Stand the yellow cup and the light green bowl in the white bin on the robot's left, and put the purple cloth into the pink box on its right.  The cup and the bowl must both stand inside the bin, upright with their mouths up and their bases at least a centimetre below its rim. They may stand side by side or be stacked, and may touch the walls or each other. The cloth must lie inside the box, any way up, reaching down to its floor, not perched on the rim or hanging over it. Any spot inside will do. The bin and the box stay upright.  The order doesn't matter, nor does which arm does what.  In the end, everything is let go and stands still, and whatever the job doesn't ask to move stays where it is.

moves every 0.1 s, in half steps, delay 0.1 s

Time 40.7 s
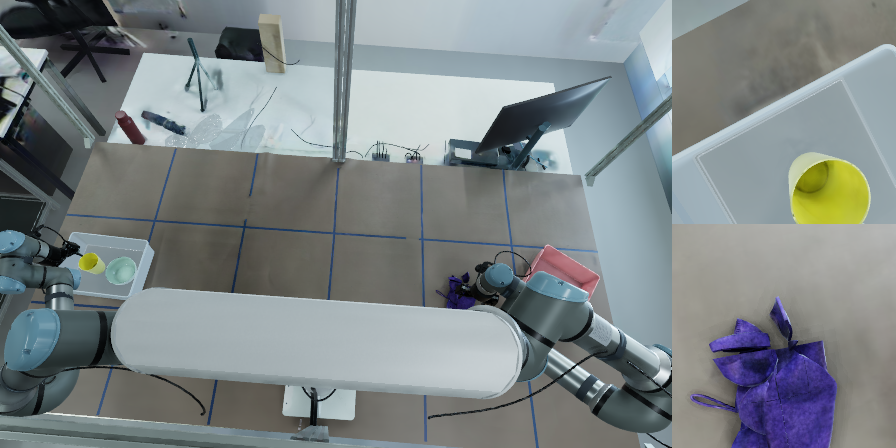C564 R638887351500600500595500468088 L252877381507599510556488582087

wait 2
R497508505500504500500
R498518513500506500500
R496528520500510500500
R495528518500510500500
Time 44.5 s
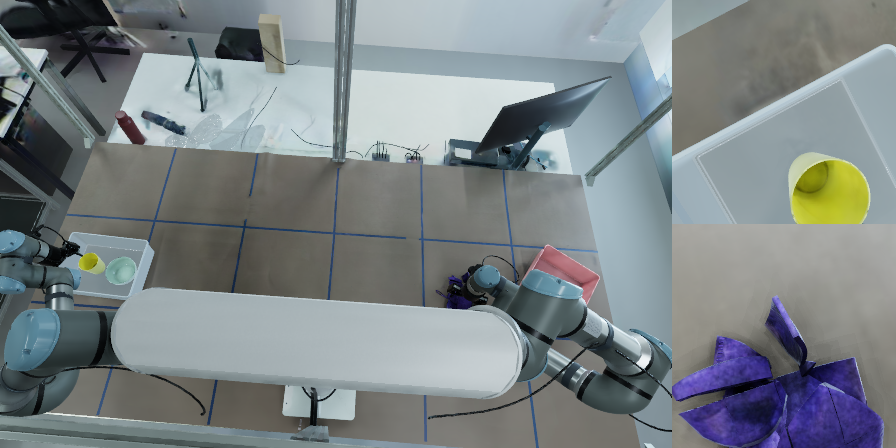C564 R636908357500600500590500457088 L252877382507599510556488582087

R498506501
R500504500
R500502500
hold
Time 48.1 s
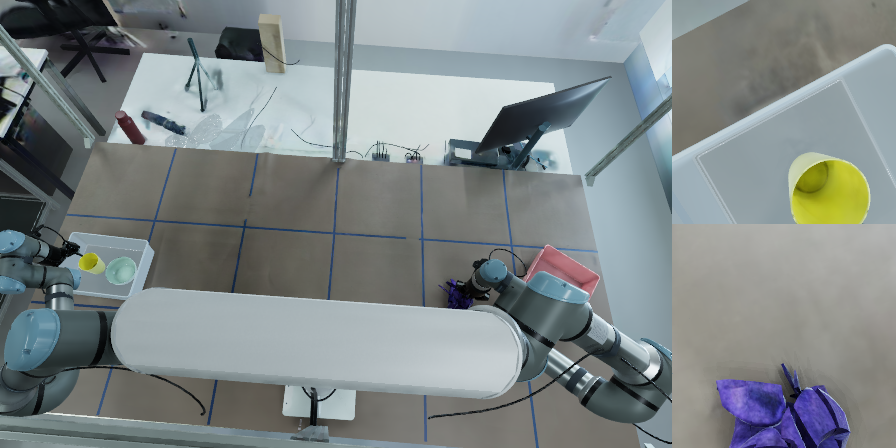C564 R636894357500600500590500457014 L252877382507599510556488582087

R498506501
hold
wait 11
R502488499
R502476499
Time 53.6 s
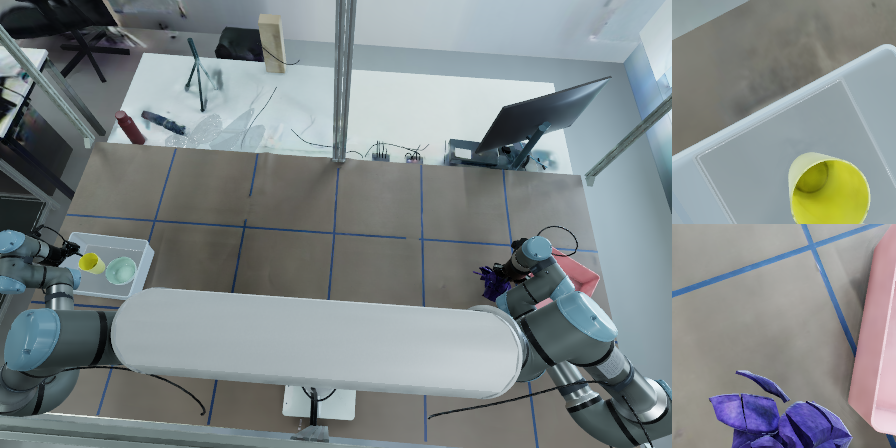C564 R666861365506600500591495458013 L252877382507599510556488582087

R740452526
R740444511496502501490
R733440495
R721438482500502508490
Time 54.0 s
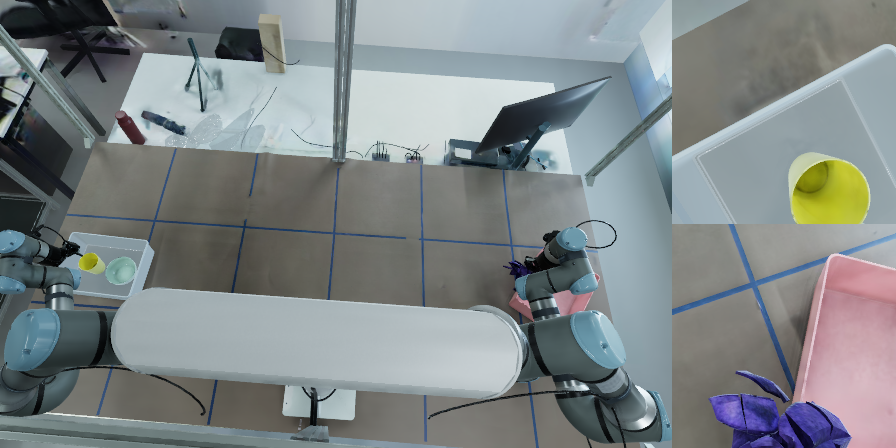C564 R695856369508600498590492458013 L252877382507599510556488582087

R702438471501502510490
R679440463504500511490
R651446461504500511490
R621456465505500511490
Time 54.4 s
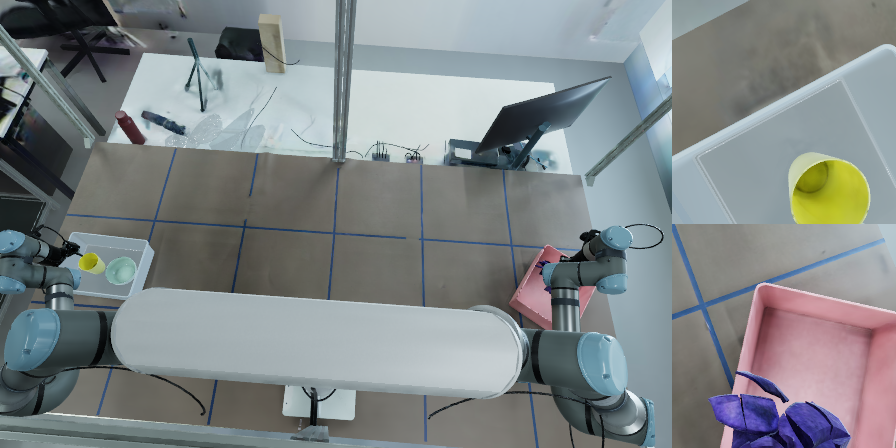C564 R720849366504600498590495457013 L252877382507599510556488582087

R586468473505500509490
R555480483504500505490
R531488491
R515494495
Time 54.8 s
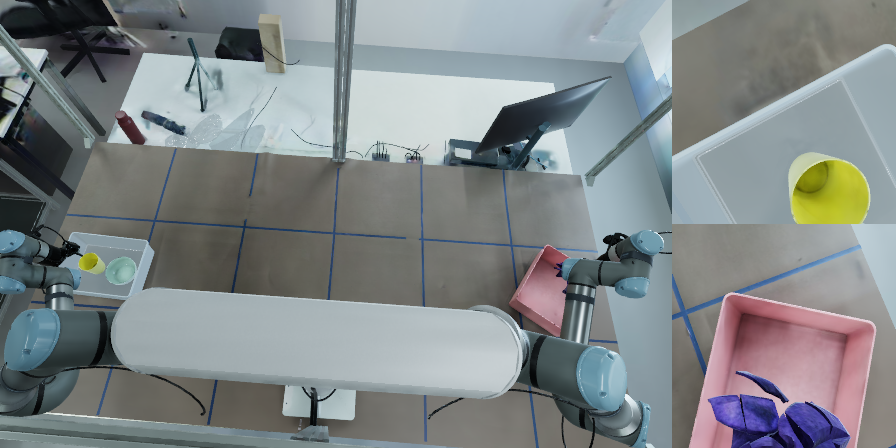C564 R731844362501600500590500457012 L252877382507599510556488582087

R508498500
R504498501
hold
hold
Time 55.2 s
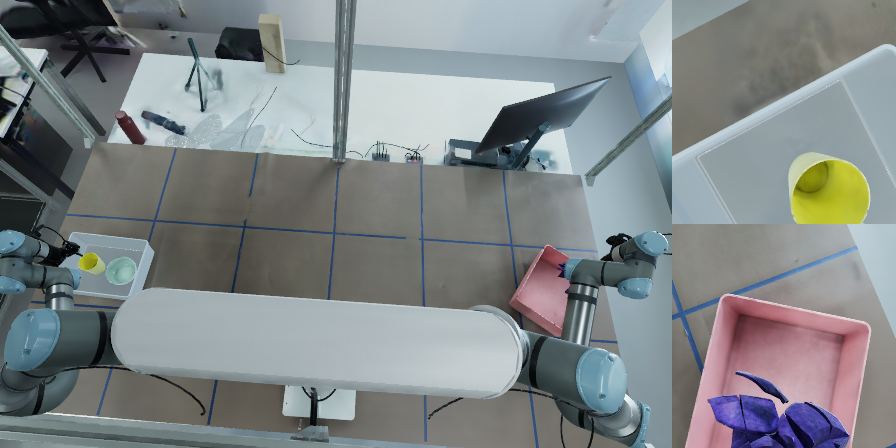C564 R733844361500600501590500457012 L252877382507599510556488582087

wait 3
R500512500
R499524498
R497536497
R496536495
R496540493
R498542494
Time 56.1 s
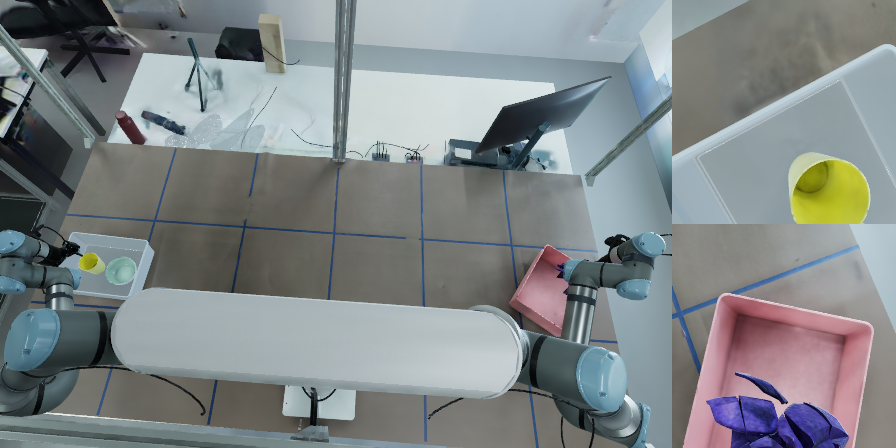C564 R733847362500600501590500457012 L252877382507599510556488582087

R498546494
R498548494
R498550494
R496552493
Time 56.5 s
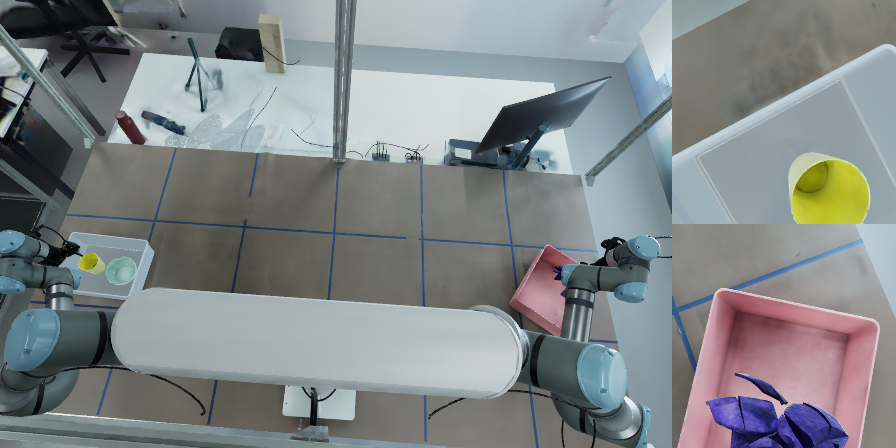C564 R733852361500600501590500457012 L252877382507599510556488582087

R496546495
R498546494
R498546494
R499548496
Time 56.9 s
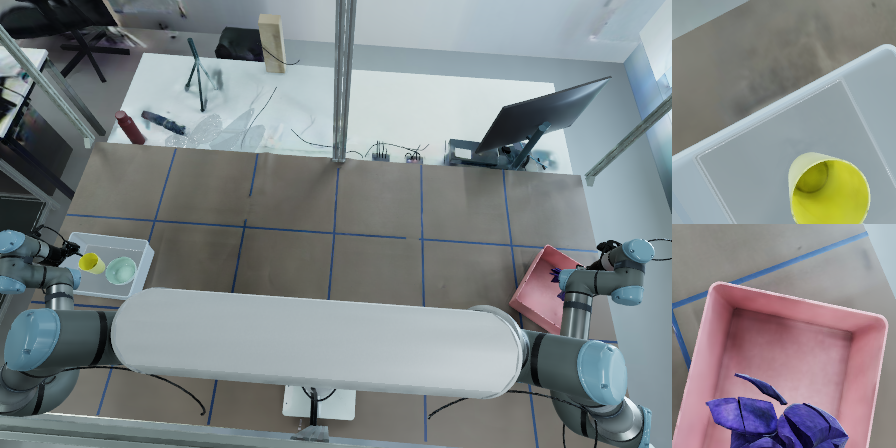C564 R732857361500600501590500457012 L252877382507599510556488582087

R499550496
R499552496
R499552496
R499552496
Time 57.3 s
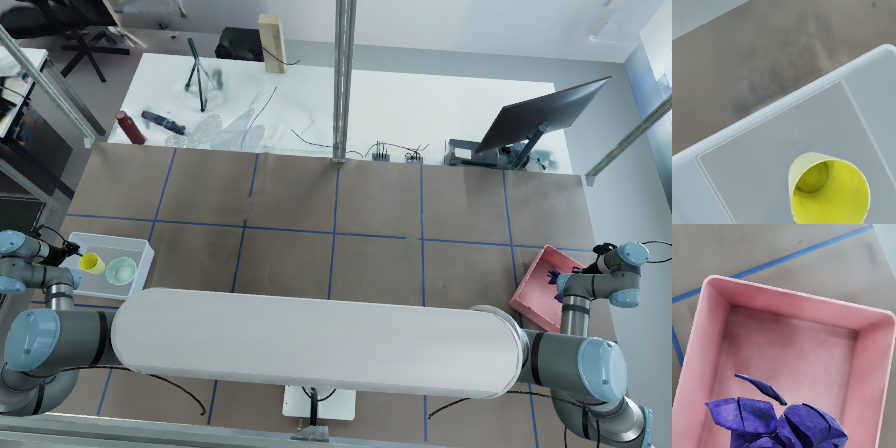C564 R732863361500600501590500457012 L252877382507599510556488582087

R499546496
R499546496
R499546496
R499548496
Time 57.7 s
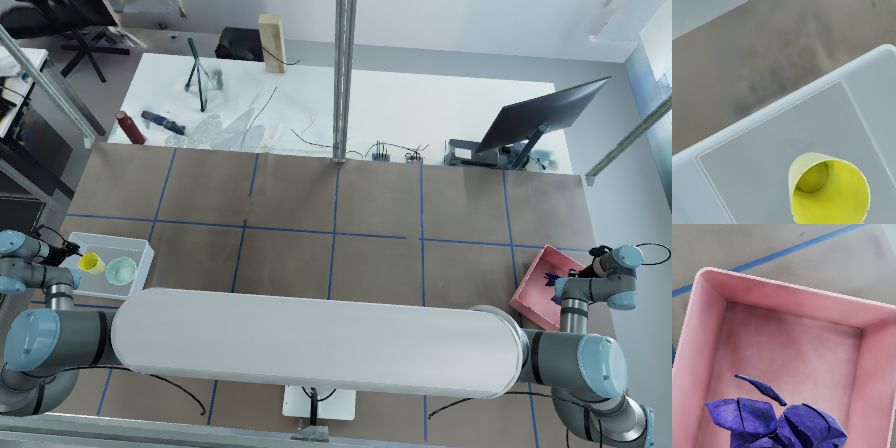C564 R732869361500600501590500457012 L252877382507599510556488582087

R499550496
R499550496
R499550496
R499552496
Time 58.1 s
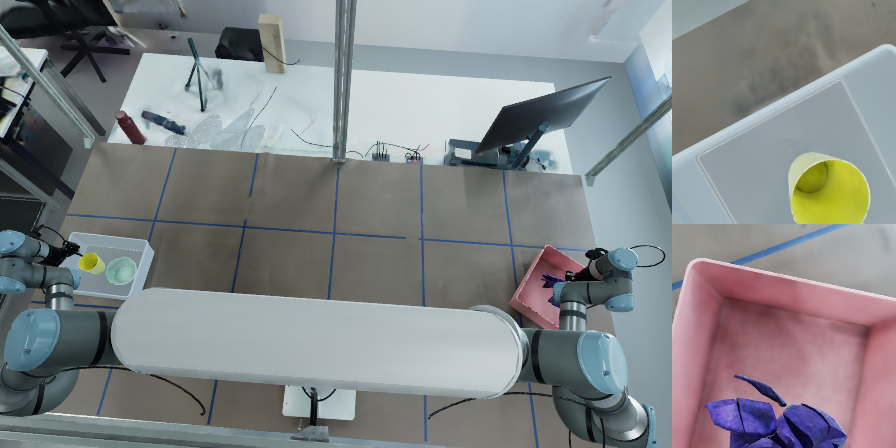C564 R732874361500600501590500457012 L252877382507599510556488582087

R499544496
R499546496
R499546496
R499548498
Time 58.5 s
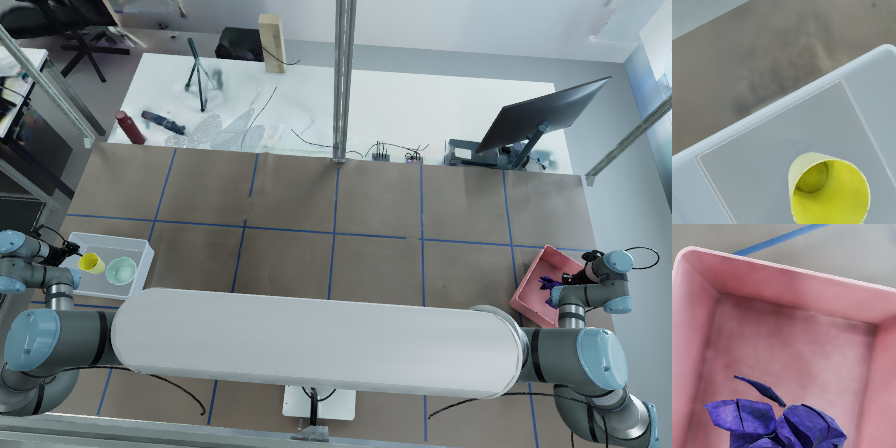C564 R732880361500600501590500457012 L252877382507599510556488582087

R499550498
R499550498
R499550498
R499542498
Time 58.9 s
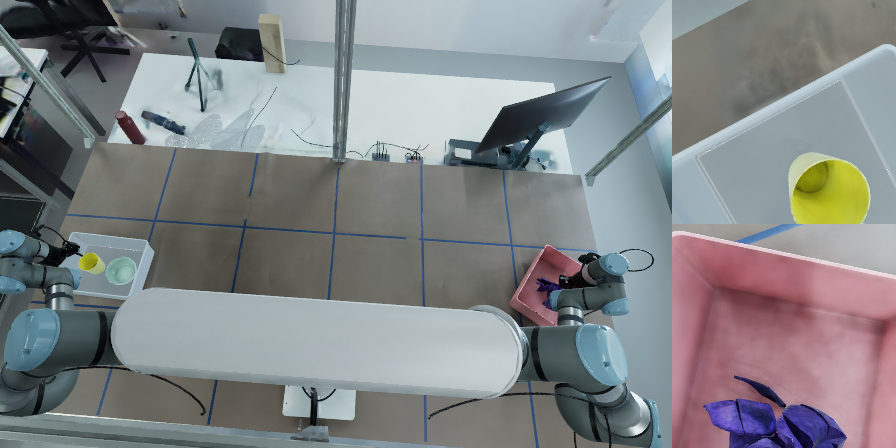C564 R732886361500600501590500457012 L252877382507599510556488582087

R499542498
R499542498
R499546498
R499548498
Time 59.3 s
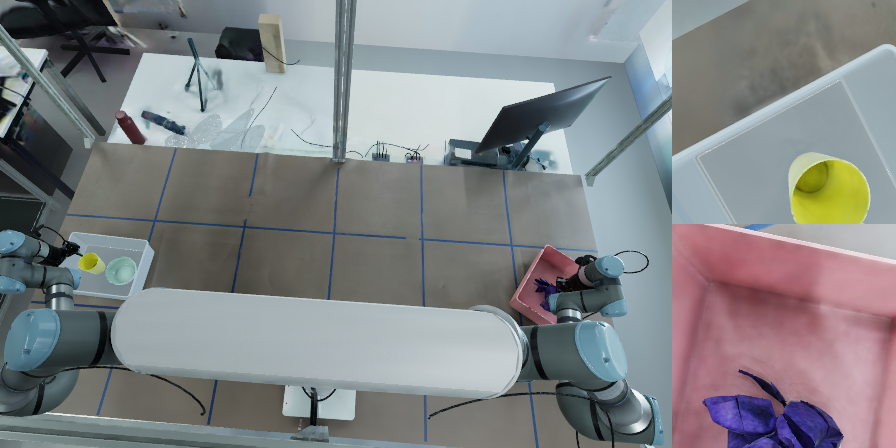C564 R732891360500600501590500457012 L252877382507599510556488582087

R500540500
R500540500
R500542500
R499536498
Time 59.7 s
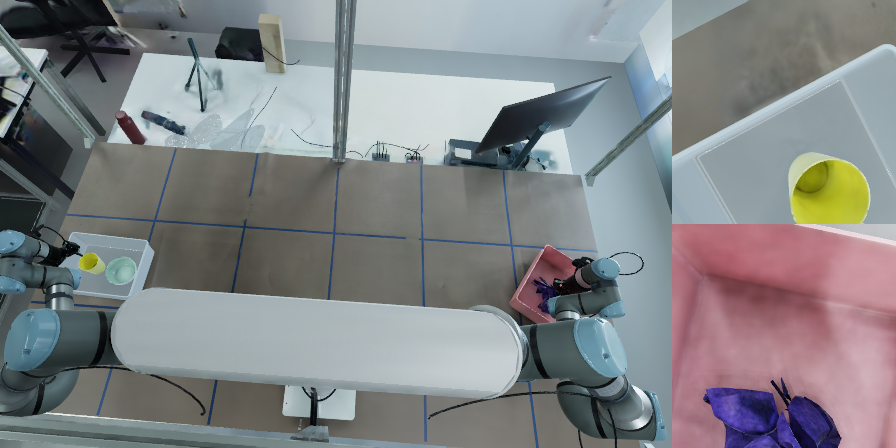C564 R732896361500600501590500457012 L252877382507599510556488582087

R499526498498500501540
R501516496498500501540
R501508496498500501540
R500500500500500500540
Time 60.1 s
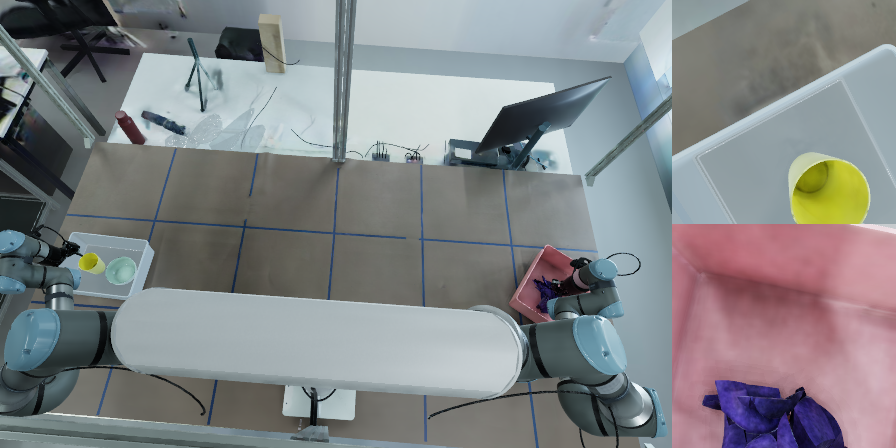C564 R732898361500600501590500457015 L252877382507599510556488582087

R500500500500500500540
R500512500500500500535
R500512500500500500521
R500512500500500500520
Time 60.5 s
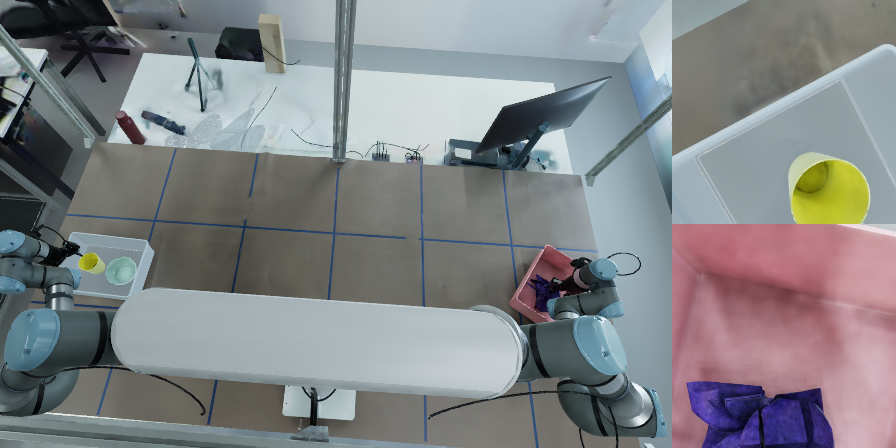C564 R732898361500600501590500457054 L252877382507599510556488582087

R500508500500500500515
R500504500
hold
hold
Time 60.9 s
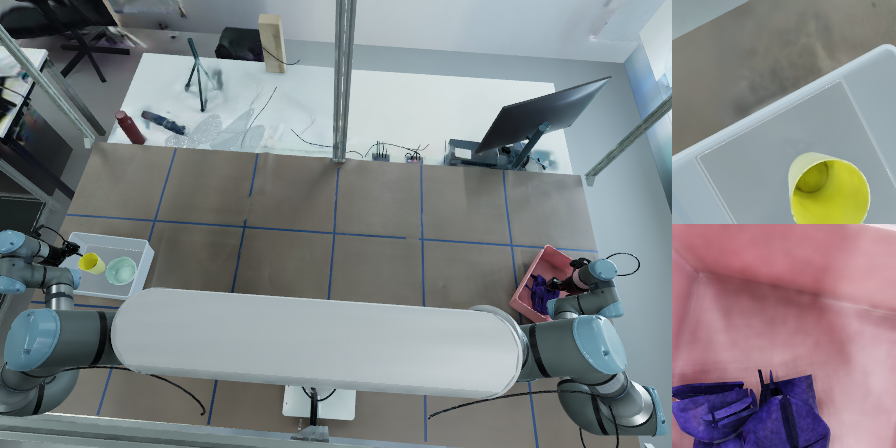C564 R732899361500600501590500457071 L252877382507599510556488582087

hold
hold
hold
hold
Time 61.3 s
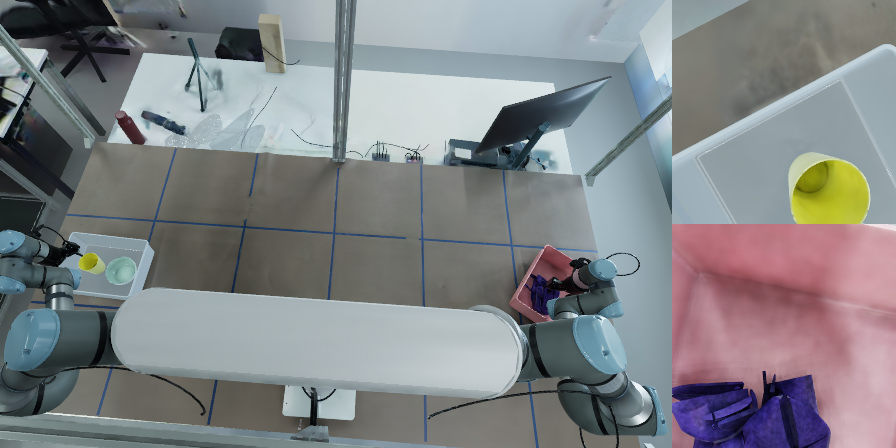C564 R732900361500600501590500457071 L252877382507599510556488582087

hold
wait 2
R499488498500500500517
R497476499500500500517
R498468501500500500517
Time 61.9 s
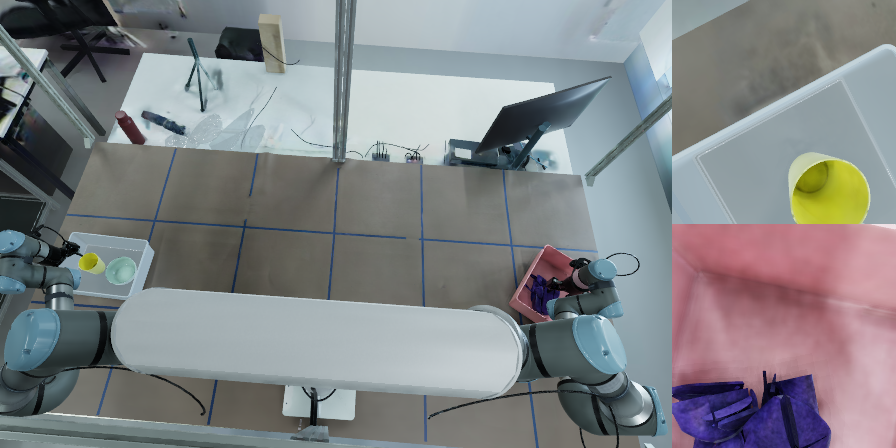C564 R732899361500600501590500457071 L252877382507599510556488582087

R498460501500500500517
R499456503500500500505
R499452503
R499450503
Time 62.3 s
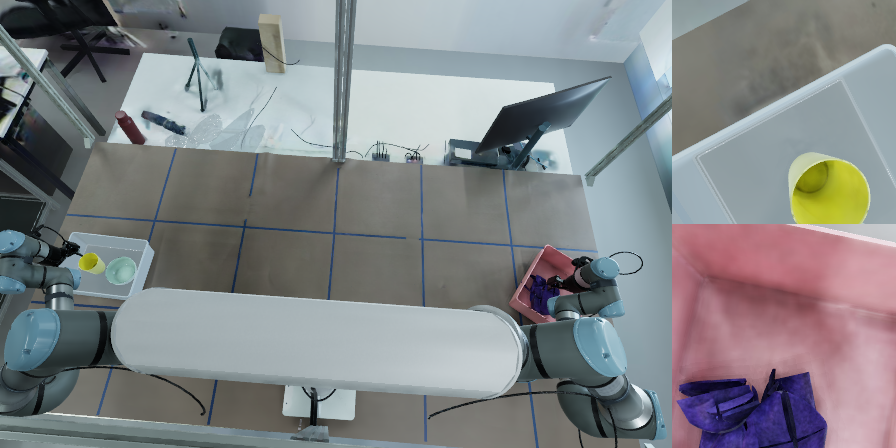C564 R732895361500600501590500457088 L252877382507599510556488582087

R498450501
R498452501
R496452501
R496450501
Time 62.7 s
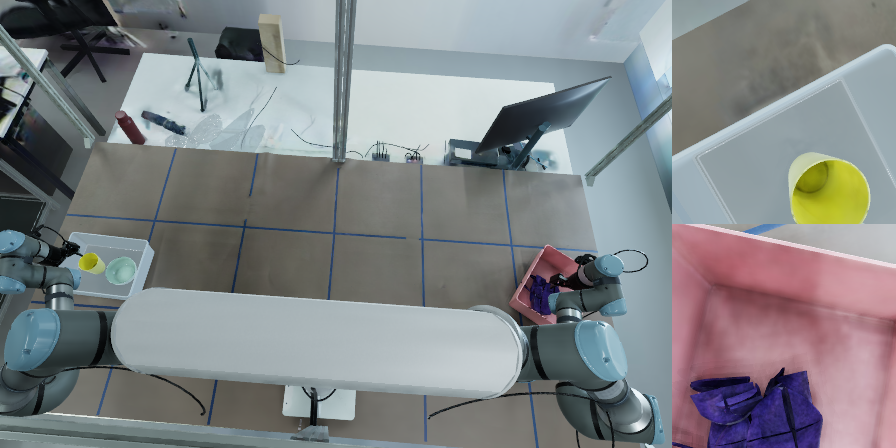C564 R732889361501600501590500457088 L252877382507599510556488582087

R497450503
R499448503
R499448503
R498456501
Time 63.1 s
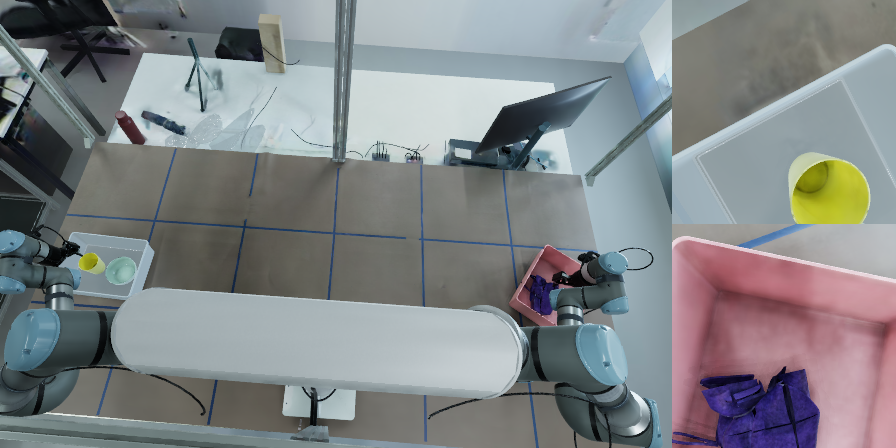C564 R732883362501600501590500457088 L252877382507599510556488582087

R498468501
R498480501
R498488501
R500494500
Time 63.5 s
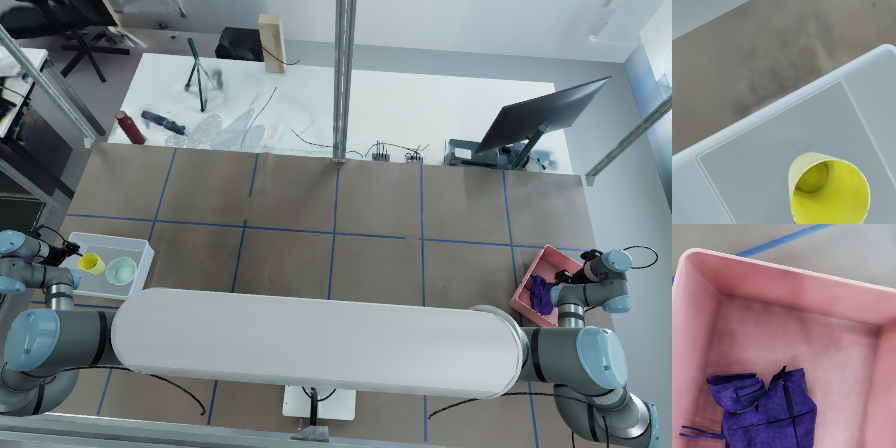C564 R731879362501600501590500457088 L252877382507599510556488582087

hold
hold
hold
hold
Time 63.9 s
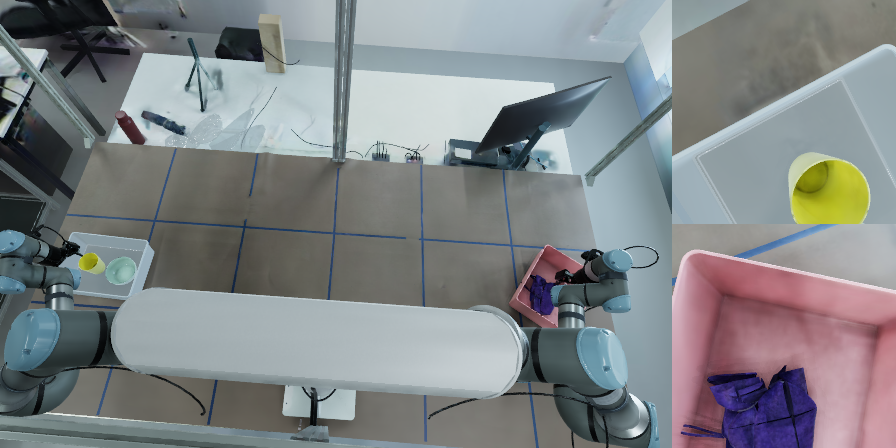C564 R731879362500600501590500457088 L252877382507599510556488582087

hold
hold
hold
hold
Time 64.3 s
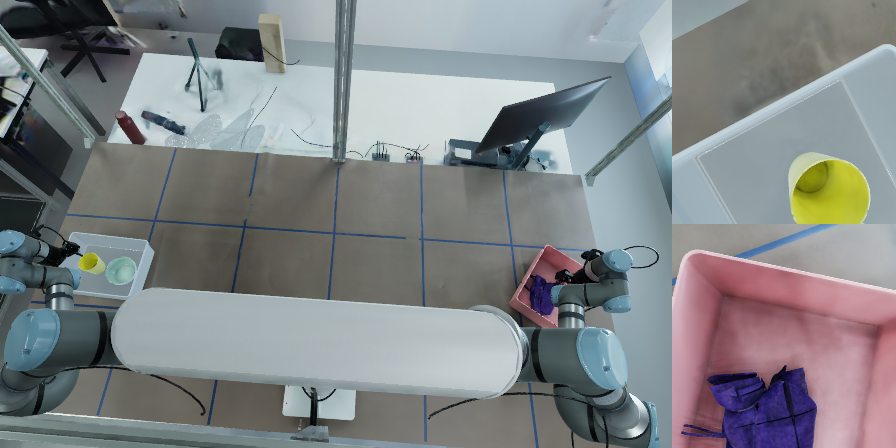C564 R731879362500600501590500457088 L252877382507599510556488582087

hold
hold
hold
hold
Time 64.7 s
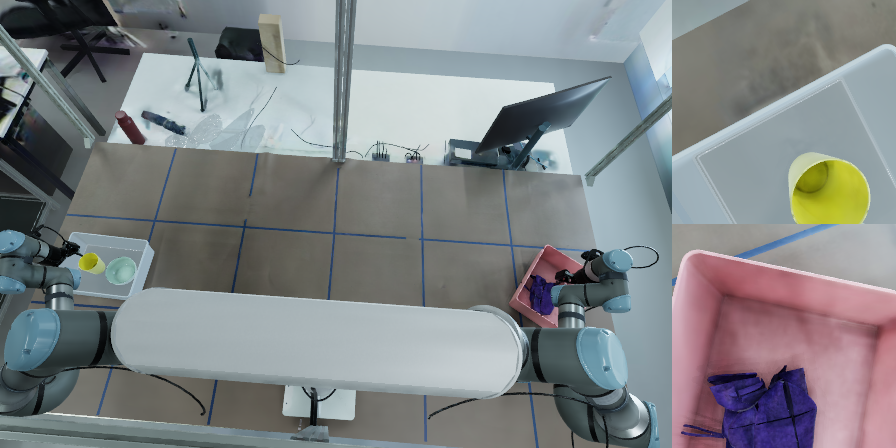C564 R732879362500600501590500457088 L252877382507599510556488582087

hold
hold
hold
hold
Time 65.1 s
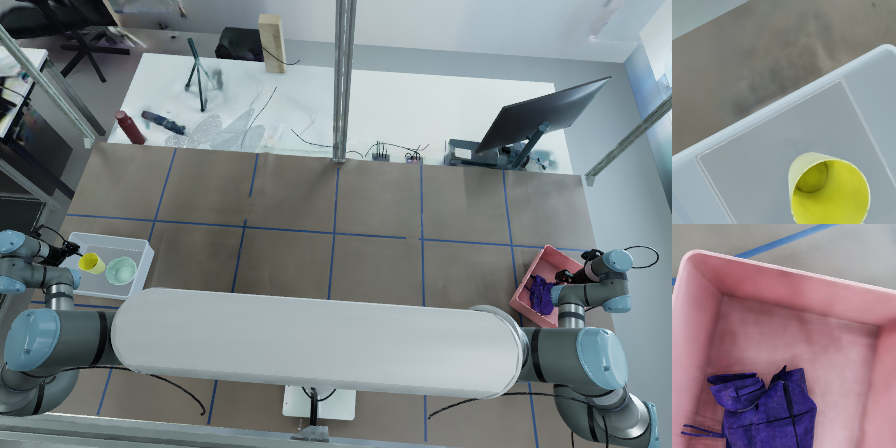C564 R732879362500600501590500457088 L252877382507599510556488582087

done
